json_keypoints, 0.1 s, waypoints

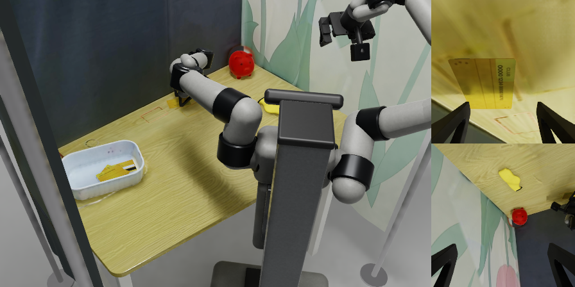R 309 -92 440, 47 17 -87, -34 94 1, 89. L 531 416 29, -15 30 -94, -89 -45 0, 65. Base. Camera -797 81 1031, 73 11 -67, 15 -99 0
{"right": {"points": [253.2, -113.0, 543.9, 327.5, -143.3, 439.3, 290.6, -40.7, 440.3]}, "left": {"points": [549.1, 379.7, 142.1, 492.7, 396.9, 29.3, 568.7, 435.1, 29.2]}, "base": [0.0, 0.0, 0.000]}

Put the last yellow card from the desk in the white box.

{"right": {"points": [252.8, -113.2, 543.5, 326.7, -143.1, 438.5, 290.0, -40.5, 440.0]}, "left": {"points": [548.6, 379.7, 141.7, 492.6, 396.8, 28.5, 569.1, 436.0, 29.2]}, "base": [-0.2, 0.0, 0.000]}
